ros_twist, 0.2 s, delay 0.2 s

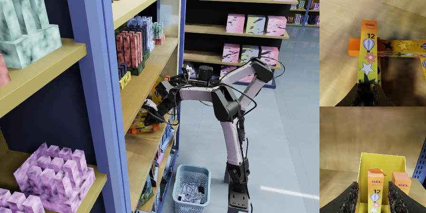R 394 -212 149, 100 5 4, 5 -100 7, 38. L 459 80 50, 68 32 -66, 42 -91 0, 13. Camera 147 1055 783, 21 -82 -53, -97 -24 0

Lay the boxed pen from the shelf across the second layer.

right_twist: {linear: {x: 0.025, y: 0.001, z: -0.002}, angular: {x: 0.00, y: -0.02, z: 0.00}}
right_gripper: {position: 0.037}
left_twist: {linear: {x: -0.001, y: 0.000, z: 0.002}, angular: {x: 0.00, y: 0.00, z: 0.00}}
left_gripper: {position: 0.000}
